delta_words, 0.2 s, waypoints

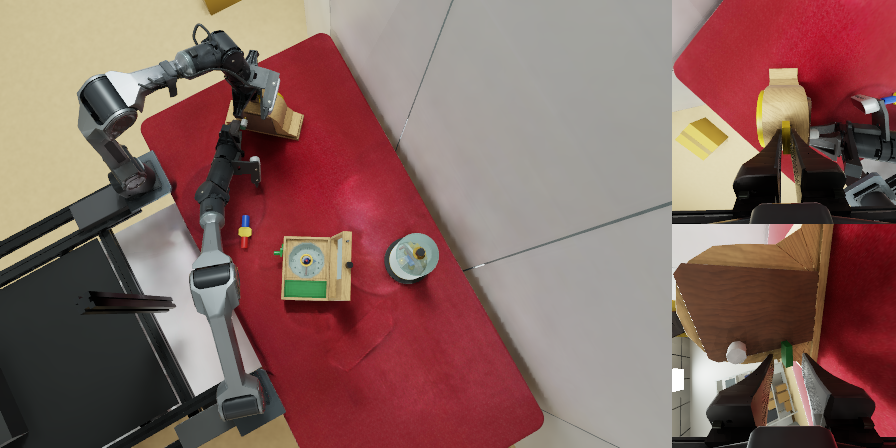R -263 1333 471, 18 39 91, -8 92 -38, 33. L -200 1226 516, 15 99 -2, -21 1 -98, 9. Camera 1397, 0 99 16, 100 0 0

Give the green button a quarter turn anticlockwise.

R down 1 away 3 tipaway 0 close 4 L right 3 near 2 tipnear 1 ccw 1 close 9
